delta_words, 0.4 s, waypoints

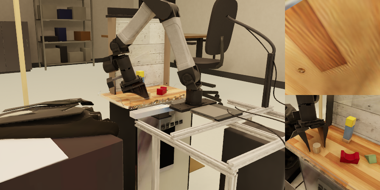R 19 304 1175, 33 94 5, -14 -1 99, 54. Camera 324, 0 25 97, 100 -1 0

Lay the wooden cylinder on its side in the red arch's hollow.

R right 2 up 4 tipaway 0 close 54
